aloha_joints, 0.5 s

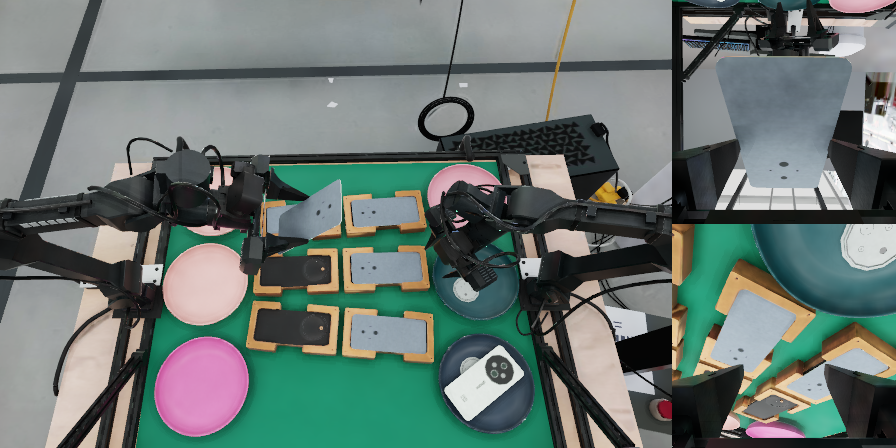R joints -21 64 43 -44 -17 -48, 43 -212 121, -13 48 -87, -87 -48 -13, 66. L joints 8 70 70 -17 7 1, 27 57 367, -1 -96 -29, 100 -1 -2, 73. Camera -274 -6 989, 42 1 -91, -1 -100 -2
[0.131, 1.229, 1.227, -0.293, 0.129, 0.022, 0.92, -0.370, 1.124, 0.747, -0.771, -0.305, -0.841, 0.83]

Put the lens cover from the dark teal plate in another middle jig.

[0.131, 1.230, 1.227, -0.293, 0.129, 0.022, 0.41, -0.476, 1.069, 0.410, -0.765, -0.406, -1.190, 0.82]
